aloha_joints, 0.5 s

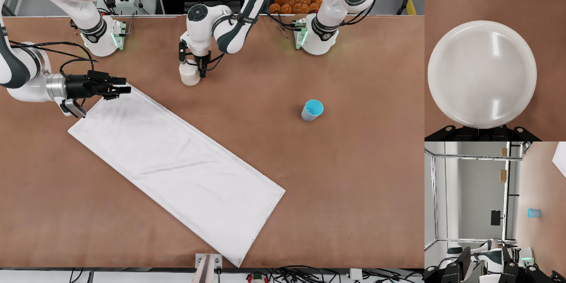R joints -8 0 6 -141 88 88 -54, 434 -257 343, -2 100 0, 4 0 -100, 45. L joints -80 28 7 -120 -4 148 18, 182 -25 30, 1 0 -100, -100 -3 -1, 17. Camera 860 29 1047, -32 -1 -95, 0 100 -1
[-1.394, 0.491, 0.115, -2.096, -0.074, 2.577, 0.312, 0.19, -0.134, -0.001, 0.109, -2.467, 1.535, 1.542, -0.939, 0.51]

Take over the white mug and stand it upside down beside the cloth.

[-1.387, 0.527, 0.107, -2.090, -0.085, 2.602, 0.319, 0.00, -0.134, -0.001, 0.109, -2.467, 1.535, 1.542, -0.939, 0.50]
